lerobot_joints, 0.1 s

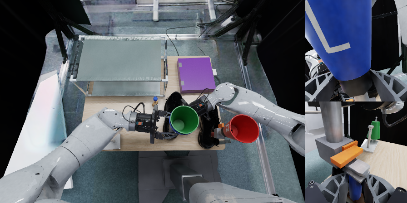R joints -46 -65 11 -68 35 -19 63, 288 96 121, -43 84 -34, 89 46 1, 21. L joints 53 -17 -10 -97 -52 -48 -57, 249 106 239, -11 -99 -7, -97 13 -23, 48. Camera 165 202 792, 32 0 -95, -1 -100 0
{"right_j1.pos": -46.0, "right_j2.pos": -65.4, "right_j3.pos": 11.4, "right_j4.pos": -67.6, "right_j5.pos": 35.0, "right_j6.pos": -18.8, "right_j7.pos": 63.3, "right_grip.pos": 26, "left_j1.pos": 52.9, "left_j2.pos": -16.8, "left_j3.pos": -10.5, "left_j4.pos": -97.3, "left_j5.pos": -52.4, "left_j6.pos": -47.8, "left_j7.pos": -56.8, "left_grip.pos": 61}

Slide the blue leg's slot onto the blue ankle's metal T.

{"right_j1.pos": -46.0, "right_j2.pos": -65.4, "right_j3.pos": 11.4, "right_j4.pos": -67.6, "right_j5.pos": 35.0, "right_j6.pos": -18.8, "right_j7.pos": 63.3, "right_grip.pos": 22, "left_j1.pos": 52.3, "left_j2.pos": -17.8, "left_j3.pos": -10.8, "left_j4.pos": -96.4, "left_j5.pos": -52.8, "left_j6.pos": -47.3, "left_j7.pos": -57.1, "left_grip.pos": 0}
